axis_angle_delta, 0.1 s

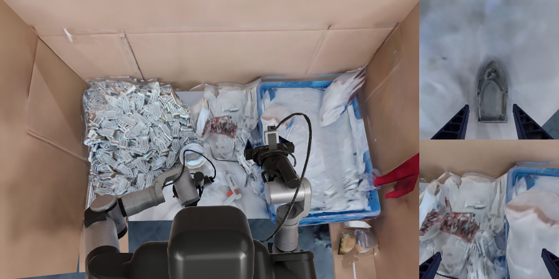R 445 -222 286, 82 12 -56, 14 -99 -1, 103. L 280 74 25, 0 1 -100, -88 -48 0, 47. Camera 61 -31 1369, 34 0 -94, -3 -100 -1

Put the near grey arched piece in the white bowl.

left position: 0.0 0.0 -0.4; rotation: -0.18 -0.31 -0.93 0.3; gripper: 4.8
